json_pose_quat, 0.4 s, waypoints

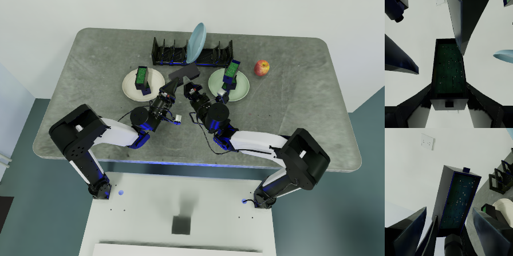R 328 0 270, 86 51 8, 24 -26 -94, 60. L 339 43 262, 83 -46 30, 39 11 -91, 40. Camera -187 -29 920, 47 1 -89, 5 -100 2
{"right": {"position": [0.328, 0.000, 0.270], "rotation": [0.566, -0.640, 0.226, -0.469], "gripper": 0.060}, "left": {"position": [0.339, 0.043, 0.262], "rotation": [0.504, -0.224, 0.548, -0.629], "gripper": 0.040}}

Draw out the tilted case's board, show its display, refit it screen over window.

{"right": {"position": [0.328, 0.000, 0.269], "rotation": [0.567, -0.640, 0.224, -0.468], "gripper": 0.059}, "left": {"position": [0.340, 0.044, 0.261], "rotation": [0.611, -0.123, 0.579, -0.526], "gripper": 0.000}}
